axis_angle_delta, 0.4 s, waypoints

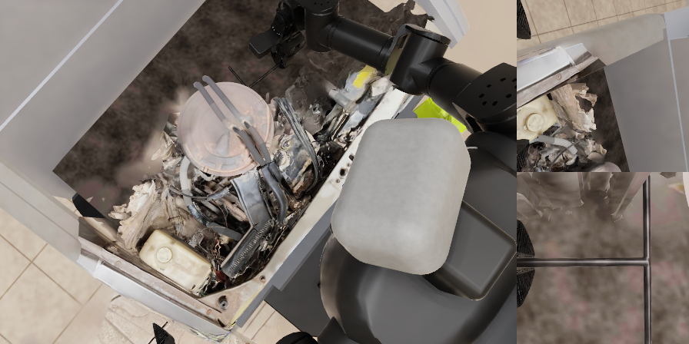R 477 -320 16, 2 15 -99, 98 -20 -1, 9. L 273 435 328, 75 -32 -57, -39 -92 1, 92. Camera 195 125 1210, 10 -12 -99, -77 -63 0

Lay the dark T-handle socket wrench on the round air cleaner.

right position: 0.9 -4.1 2.0; rotation: 0.04 -0.05 -1.00 17.1; gripper: 0.0
